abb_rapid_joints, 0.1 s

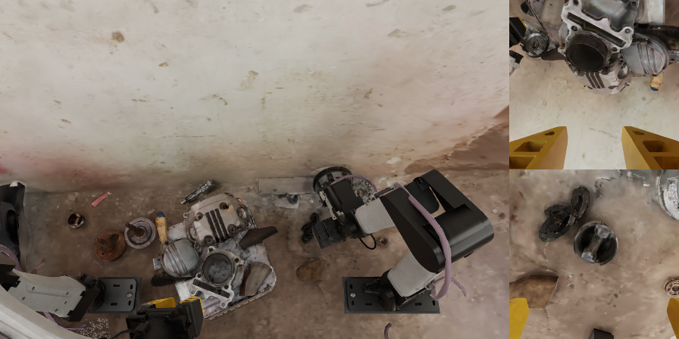R joints 27 101 19 -1 3 5, 174 -258 -96, 13 2 -99, 38 -92 3, 93. L joints -118 85 79 -89 -34 55, -22 94 205, 53 -20 -82, -3 97 -26, 35. Camera -27 -47 893, 35 2 -94, 0 -100 -2
T_ROB_R: MoveAbsJ [27.1,101.3,18.8,-0.5,3.0,4.5], vmax, fine, tool0;
T_ROB_R: g_MoveTo 93.3;
T_ROB_L: MoveAbsJ [-117.6,84.7,78.6,-88.5,-34.0,55.1], vmax, fine, tool0;
T_ROB_L: g_MoveTo 35.4;

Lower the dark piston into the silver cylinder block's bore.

T_ROB_R: MoveAbsJ [24.4,107.6,19.5,4.9,2.2,11.7], vmax, fine, tool0;
T_ROB_R: g_MoveTo 93.5;
T_ROB_L: MoveAbsJ [-122.9,94.4,83.7,-87.9,-33.2,66.4], vmax, fine, tool0;
